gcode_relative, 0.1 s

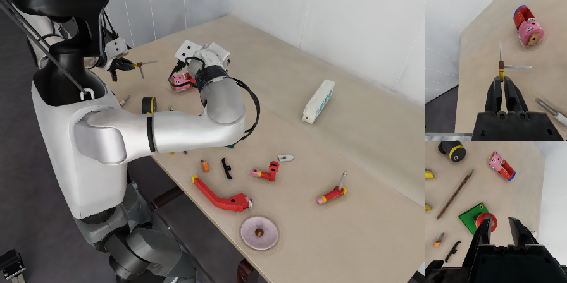R 324 35 176, 37 53 -76, 82 20 54, 31. L 231 377 87, 83 15 -53, -17 -84 -52, 6. Camera -66 -547 624, 40 61 -69, 83 -56 0

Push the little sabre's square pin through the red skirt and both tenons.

T1 G91 G1 X1.1 Y-0.2 Z0.2 A0.1 B0.0 C-0.2 S30.4
T2 G91 G1 X3.0 Y-5.6 Z6.1 A3.5 B-1.2 C-1.9 S0.0
